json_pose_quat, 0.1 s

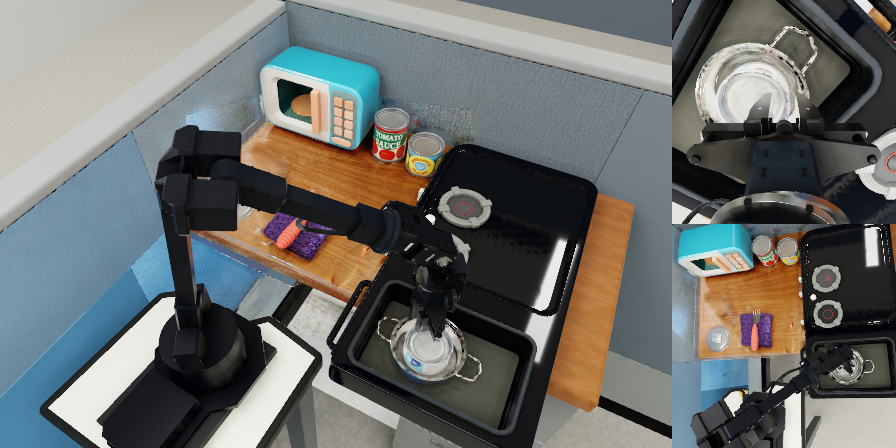R 188 -237 62, 0 1 -100, 74 67 0, 18. Camera -173 -325 656, 56 36 -75, 54 -84 0
{"arm": {"position": [0.188, -0.237, 0.062], "rotation": [0.003, -0.406, -0.914, -0.002], "gripper": 0.018}}

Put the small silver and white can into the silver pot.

{"arm": {"position": [0.198, -0.232, 0.109], "rotation": [-0.011, -0.405, -0.914, 0.003], "gripper": 0.019}}
